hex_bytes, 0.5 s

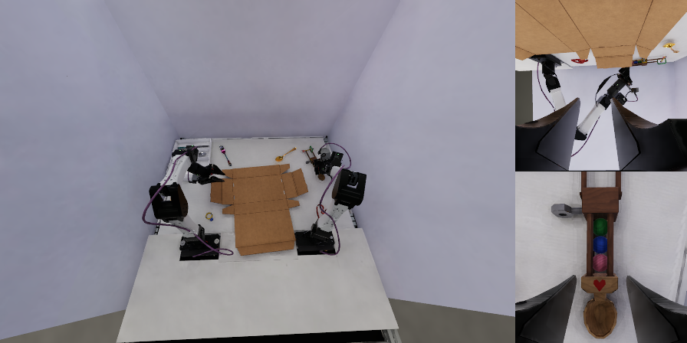R 421 913 614, -8 68 73, 97 -11 20, 59. L -185 764 451, 62 79 1, 3 -3 100, 37. Camera 957, 1 84 54, 100 -1 0

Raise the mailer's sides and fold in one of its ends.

8B67ED6428297F18005F380B7B98A771091B8EBB11
